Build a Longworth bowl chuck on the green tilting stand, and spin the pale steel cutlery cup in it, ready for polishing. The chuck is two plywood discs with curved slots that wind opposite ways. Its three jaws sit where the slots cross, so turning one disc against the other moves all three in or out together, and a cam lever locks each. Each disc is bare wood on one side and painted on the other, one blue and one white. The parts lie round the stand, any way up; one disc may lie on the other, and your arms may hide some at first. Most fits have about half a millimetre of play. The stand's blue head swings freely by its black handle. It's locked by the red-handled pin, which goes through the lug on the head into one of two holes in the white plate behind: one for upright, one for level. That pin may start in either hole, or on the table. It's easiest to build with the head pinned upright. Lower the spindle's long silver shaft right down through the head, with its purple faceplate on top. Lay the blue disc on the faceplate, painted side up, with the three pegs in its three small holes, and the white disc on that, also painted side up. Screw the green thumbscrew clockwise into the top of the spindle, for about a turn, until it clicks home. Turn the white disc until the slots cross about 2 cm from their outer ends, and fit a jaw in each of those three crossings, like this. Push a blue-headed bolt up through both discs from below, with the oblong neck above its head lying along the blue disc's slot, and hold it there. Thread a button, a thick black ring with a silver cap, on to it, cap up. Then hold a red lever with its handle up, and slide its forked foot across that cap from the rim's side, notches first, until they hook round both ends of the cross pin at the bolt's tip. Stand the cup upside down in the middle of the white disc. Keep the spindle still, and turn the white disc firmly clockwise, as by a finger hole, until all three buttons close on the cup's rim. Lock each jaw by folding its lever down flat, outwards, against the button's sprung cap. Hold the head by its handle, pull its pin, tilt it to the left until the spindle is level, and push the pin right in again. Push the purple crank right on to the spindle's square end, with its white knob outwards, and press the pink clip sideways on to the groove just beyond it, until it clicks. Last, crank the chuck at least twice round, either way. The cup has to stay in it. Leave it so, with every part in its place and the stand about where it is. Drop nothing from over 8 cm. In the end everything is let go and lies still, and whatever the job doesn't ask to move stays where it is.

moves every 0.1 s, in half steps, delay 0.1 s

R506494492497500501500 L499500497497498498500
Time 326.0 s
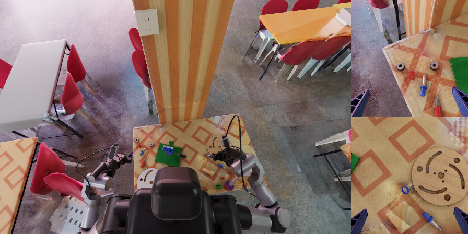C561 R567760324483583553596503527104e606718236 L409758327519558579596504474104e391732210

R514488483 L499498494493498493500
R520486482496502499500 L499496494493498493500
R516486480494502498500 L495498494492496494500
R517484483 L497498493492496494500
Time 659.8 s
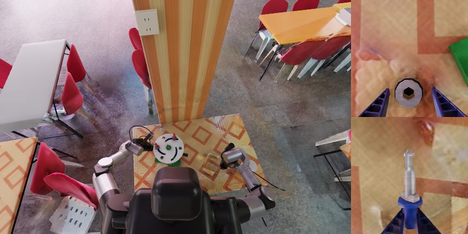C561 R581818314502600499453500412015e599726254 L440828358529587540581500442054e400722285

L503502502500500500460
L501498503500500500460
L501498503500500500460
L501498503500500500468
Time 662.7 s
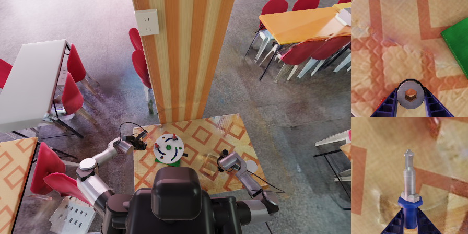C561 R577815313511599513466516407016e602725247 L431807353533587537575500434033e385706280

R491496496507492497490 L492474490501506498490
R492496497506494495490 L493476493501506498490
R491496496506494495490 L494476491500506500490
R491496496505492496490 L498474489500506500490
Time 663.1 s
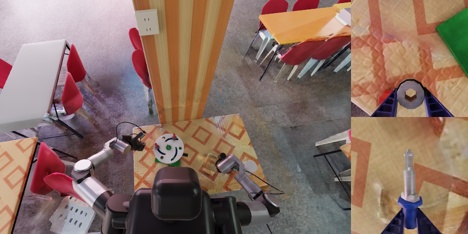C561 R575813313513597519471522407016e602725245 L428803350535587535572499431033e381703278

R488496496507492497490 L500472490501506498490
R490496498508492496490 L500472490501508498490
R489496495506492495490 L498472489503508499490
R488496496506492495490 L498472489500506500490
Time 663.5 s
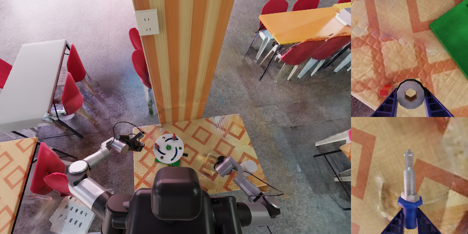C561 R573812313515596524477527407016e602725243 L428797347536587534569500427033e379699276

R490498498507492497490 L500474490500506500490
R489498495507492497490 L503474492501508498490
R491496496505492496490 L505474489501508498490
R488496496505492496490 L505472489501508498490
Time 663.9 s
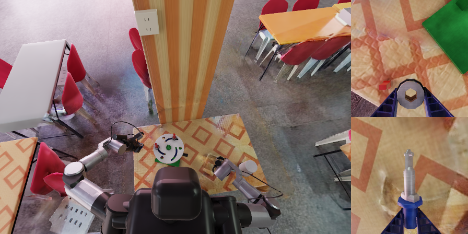C561 R571812313516594530483532407016e602725241 L427793345538587532565499424033e377695274

R490496498508492496490 L506472487500508500490
R489498495508494496490 L505472489502506501490
R486498495505494496490 L507472490503508499490
R486498495505492496490 L507474490501508498490
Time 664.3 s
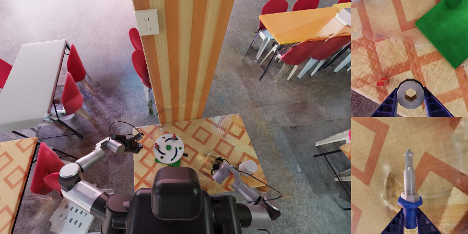C561 R570811313518592535489538408016e602725239 L428788341540587530560500420033e375692271

R488496496507492497490 L510476490501508498490
R486498495507492497490 L512476489501508498490
R487496498506492495490 L514474490500508500490
R485498497505494496490 L514472490500508500490
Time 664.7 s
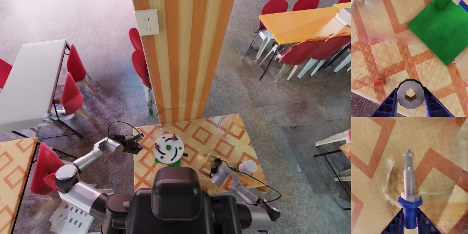C561 R568810313519589541495543410016e601726237 L430783338542587527556499417033e374689270

R488498496507494497490 L515472489501508498490
R488498496507492497490 L514474487503508499490
R486498495505492496490 L512476489503506499490
R488496496505492496490 L516478491501506498490
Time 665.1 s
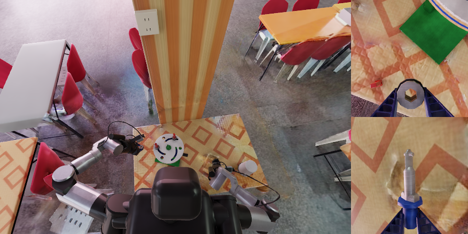C561 R566809313519586546501547412016e601727235 L432778335543586526551500414033e373686269

R488496496505492496490 L518478491500508500490
R487498498508492496490e491510482 L521478490500508500490
R485498497508492496490e489510480 L520478492501508498490
R487498494505492496490 L518478491501508498490
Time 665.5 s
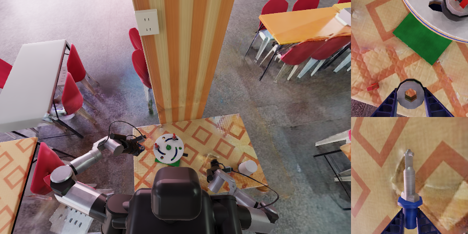C561 R564808313520583552507552415016e599728233 L436775333545586523547499412033e373684268

R487496498505492496490 L520476489503506499490
R487498498507494497490 L520478489503506499490
R486498495507492497490 L521480490500508500490
R486498495505492496490 L523482492500508500490
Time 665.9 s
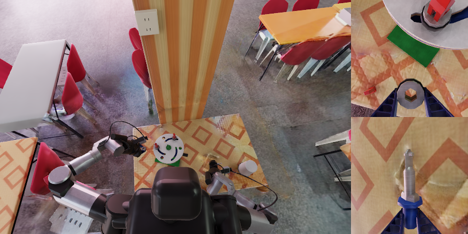C561 R561807313519580557514556418016e598729231 L440771330546587521542499409033e373682268

R487496498506492495490 L526480494501506498490
R487498498508492496490 L526482491501506498490
R486500495507492497490 L526482491501508498490
R486498495505492496490 L524482490501508498490
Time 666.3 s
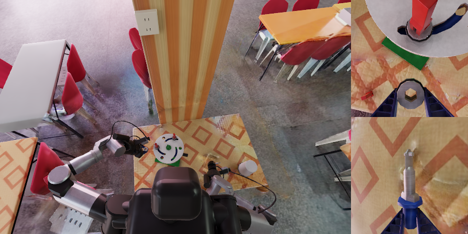C561 R559806313519576562520559422016e598730229 L443768328547586519539499408033e374682268

R488498496505494496490 L526482491501506498490
R488498496505494496490 L526484491500506500490
R488498496505492496490 L527484492502506501490
R487498498506492495490 L527484492503506499490
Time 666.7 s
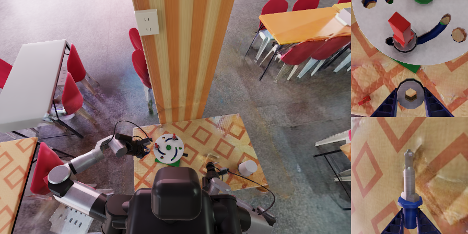C561 R557805313518572567526562426016e597731227 L449765325547586517535499406033e374681270

R488498496506492495490 L528484491501508498490
R486500495507492497490 L527484492501508498490
R488500496507492497490 L530484492501506498490
R489500495505494496490 L526486491500506500490
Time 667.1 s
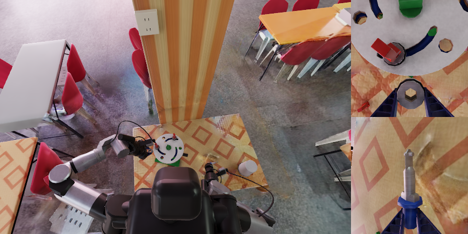C561 R555804313516568571531565431016e596731225 L453762323548586515531499405033e375681271

R488498496505494496490 L527486492501506498490
R487498498505492496490 L529486493501506498490
R487500498506492495490 L530488492501506498490
R488500496506492495490 L529486493501506498490
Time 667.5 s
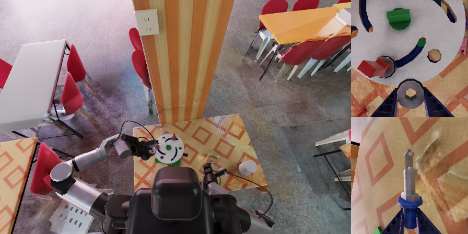C561 R552803313515564575537567436016e595732224 L458760321549586513527499404033e376681273

R486500495505492496490 L530486492500506500490
R488498496508492496490 L530486492500506500490
R488500496507494497490 L527488492503506499490
R488502496505494496490 L526488494
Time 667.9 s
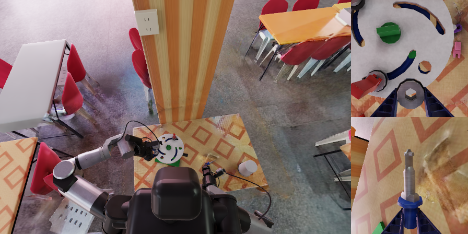C561 R550803313513560579542569441016e594732222 L463758320549586512524500403033e378682276

R487498498506492495490 L529490493501506498490
R485498497506492495490 L531490494501506498490
R485498497508492496490 L529490493500506500490
R485500497507492497490 L530488492500506500490
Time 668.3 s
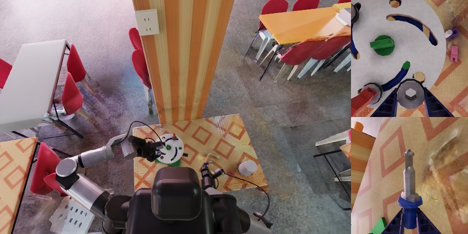C561 R547802313511554583548570448016e593733221 L469757318550586510521500402033e380682279

R486502495505492496490 L532488493501504498490
R491500499504494498490 L521492498
R490500498505492496490 L519494496500504500490
R484496499509490494490e489504485 L525494495
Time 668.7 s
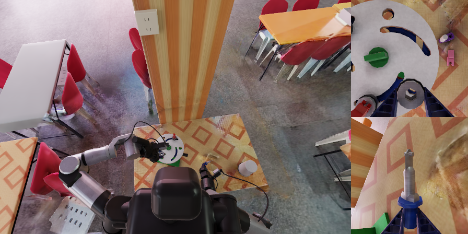C561 R545801313507550586553571454016e592733220 L473756316550586509518499402033e382683282

R482500495509490494490e487506484 L531494497501504498490
R485498497509490494490 L531496494
R487500498507492493490 L526496494500504500490
R482500497507490493490 L525502495
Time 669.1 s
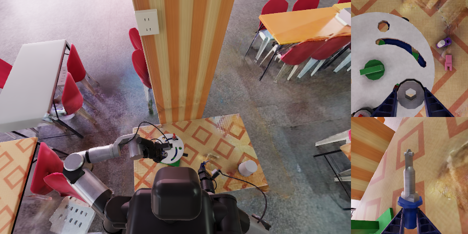C561 R542801313504544590559571463016e591734219 L479755315550586508516500401033e386684286

R480498498509488494490 L527508499
R480498498512488494490 L527510499500502500490
R480498498510488492490 L528510498
R484500499506492495490 L520508499500502500490
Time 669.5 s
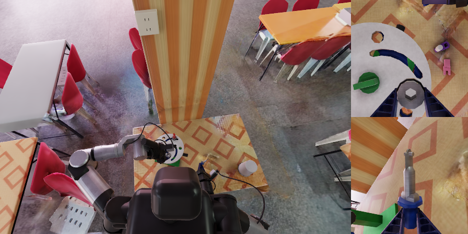C561 R538800313498537593566570473016e590735219 L484757315550586507515500401033e389686289

R480498501509490494490 L510502500
R473496501514484490490 L503500502
R471498500514484490490
R471498500514484490490
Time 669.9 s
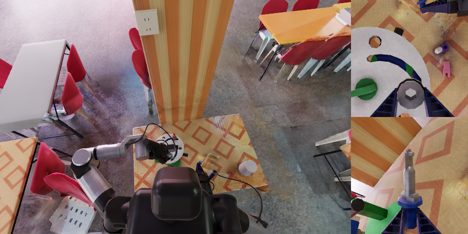C561 R533799313490527596573568488016e589736220 L485757315550586507514499401033e390687290

R468496500517482490490
R471498500517484490490
R471500500514484490490
R470498501514484490490
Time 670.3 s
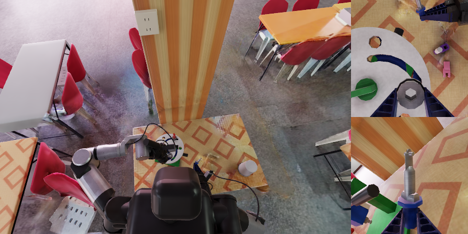C561 R527798313481518596577563503016e587738223 L486757315550586507514499401033e391687290

R472496502515484489490
R470498501515484489490
R470498501514484490490
R468498500514482490490
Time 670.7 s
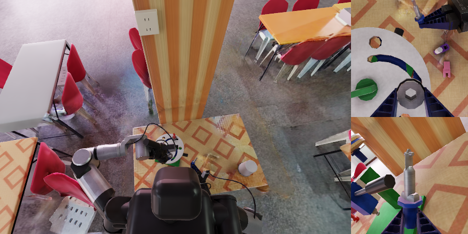C561 R521797314471509595581556519016e586740227 L486757315550586507514499401033e391687290

R483500500509490494490
R483500500509490494490
R471498500513486492490
R469498503516484491490
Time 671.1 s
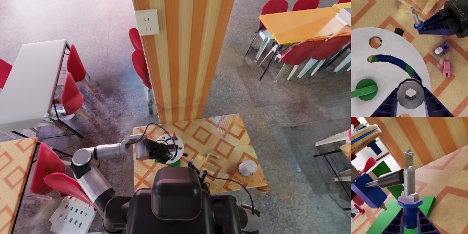C561 R516797314462503593581549532016e585741231 L486757315550586507514500401033e391687290

R480500501509490494490
R483500500510490492490
R473498501514486490490
R469498503514484490490
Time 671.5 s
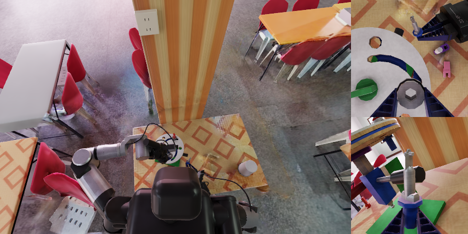C561 R512796315454497589580541543016e584743235 L486757315550586507514500401033e391687290

R480498501509490494490
R480500501509490494490
R473500501513486492490
R471498504516484491490
